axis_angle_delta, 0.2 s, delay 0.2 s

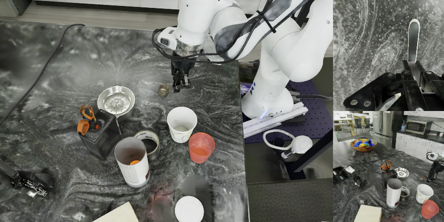R 352 29 43, 14 5 -99, -20 98 2, 12. Camera 426 573 722, -4 -55 -83, -100 7 0

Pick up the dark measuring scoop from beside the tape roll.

position: -0.6 -1.7 -1.0; rotation: -0.62 -0.71 0.34 1.5; gripper: 0.0
